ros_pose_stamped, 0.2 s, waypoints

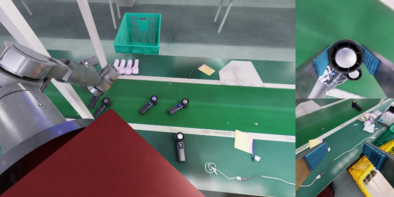R 511 -399 233, 74 -5 -67, -4 -100 3, 74. L 244 743 91, 16 19 -97, 90 -43 6, 54. Base. Head 43 56. Camera 40 55 881, 41 39 -82, 69 -73 -1
right_pose: {position: {x: 0.5113, y: -0.3990, z: 0.2327}, orientation: {x: 0.915, y: -0.011, z: 0.404, w: 0.021}}
right_gripper: {position: 0.0740}
left_pose: {position: {x: 0.2445, y: 0.7430, z: 0.0914}, orientation: {x: -0.838, y: -0.531, z: -0.119, w: 0.041}}
left_gripper: {position: 0.0541}
base: {forward: 0.0000, left: 0.0000, turn_left: 0.000}
head: {pan: 0.750, tilt: 0.979}

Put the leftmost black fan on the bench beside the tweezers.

right_pose: {position: {x: 0.5114, y: -0.3988, z: 0.2332}, orientation: {x: 0.914, y: -0.011, z: 0.404, w: 0.020}}
left_pose: {position: {x: 0.2609, y: 0.7394, z: 0.1100}, orientation: {x: -0.839, y: -0.530, z: -0.117, w: 0.038}}
left_gripper: {position: 0.0414}
base: {forward: -0.0001, left: 0.0000, turn_left: -0.001}
head: {pan: 0.743, tilt: 0.977}
